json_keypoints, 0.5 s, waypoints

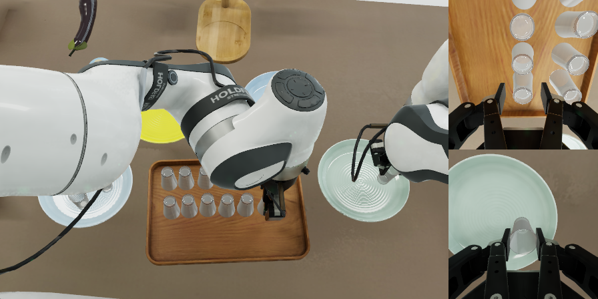R 400 -312 72, -1 0 -100, 7 -100 0, 33. L 328 -77 52, 0 0 -100, 99 10 0, 51. Camera -16 3 850, 49 1 -87, 6 -100 2
{"right": {"points": [400.9, -312.5, 191.5, 398.2, -285.5, 71.6, 402.1, -338.5, 71.4]}, "left": {"points": [327.9, -76.8, 172.4, 363.0, -73.2, 52.4, 292.8, -80.5, 52.3]}}

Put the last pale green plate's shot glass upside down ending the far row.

{"right": {"points": [409.6, -314.1, 276.2, 405.4, -266.4, 165.7, 407.0, -285.5, 159.2]}, "left": {"points": [346.1, -50.7, 218.7, 384.8, -71.8, 101.3, 312.2, -79.2, 101.4]}}
